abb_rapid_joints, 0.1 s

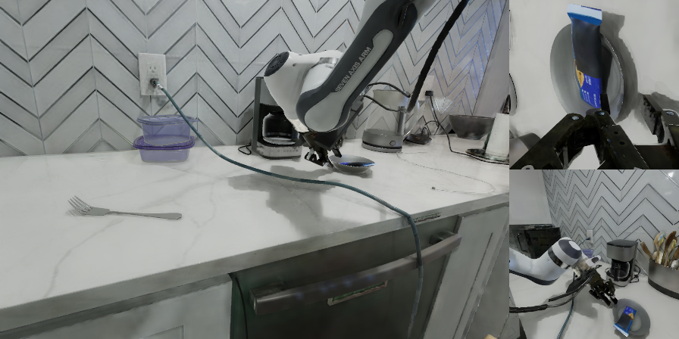R joints -35 18 22 -116 -67 127 28, 579 -288 39, 5 -71 -71, -4 70 -71, 37. Camera 50 328 251, 79 -52 -31, -53 -84 6
MoveAbsJ [-35.0,17.8,21.7,-116.3,-67.1,126.9,27.9], vmax, fine, tool0;
g_MoveTo 37.1;

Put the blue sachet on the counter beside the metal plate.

MoveAbsJ [-41.0,15.4,24.1,-111.0,-44.6,126.8,8.2], vmax, fine, tool0;
g_MoveTo 64.4;
